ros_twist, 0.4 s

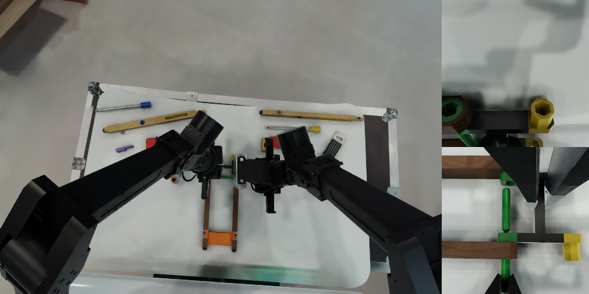R 319 -60 19, -3 58 -81, 100 4 0, 6. L 343 13 17, 2 -38 -93, 100 2 1, 7. Camera 226 3 759, 22 1 -98, 7 -100 0

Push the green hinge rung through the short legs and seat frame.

right_twist: {linear: {x: 0.000, y: 0.020, z: -0.001}, angular: {x: 0.00, y: 0.00, z: 0.00}}
right_gripper: {position: 0.000}
left_twist: {linear: {x: 0.000, y: 0.000, z: 0.000}, angular: {x: 0.00, y: 0.00, z: 0.00}}
left_gripper: {position: 0.000}
